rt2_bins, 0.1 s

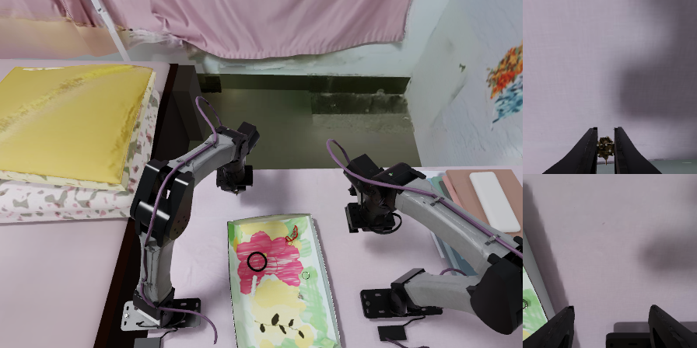R 174 -219 125, -1 0 -100, 0 -100 0, 49. L 337 114 58, -3 2 -100, -2 -100 -2, 11. Camera -107 43 912, 50 -1 -86, -4 -100 -2

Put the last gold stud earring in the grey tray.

0 128 128 128 128 128 128 113 106 121 126 129 129 128 237
